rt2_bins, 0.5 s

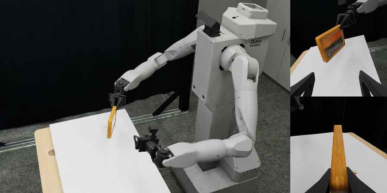R 668 -49 187, 46 88 -10, 89 -45 9, 21. L 625 283 223, 15 -98 -13, -94 -10 -32, 62. Base. Head 0 45. Camera 1042 1461 1328, -29 -77 -56, -94 35 0

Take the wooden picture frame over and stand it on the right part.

0 135 74 115 149 168 33 255 122 144 132 127 128 128 76 128 128 128 128 128
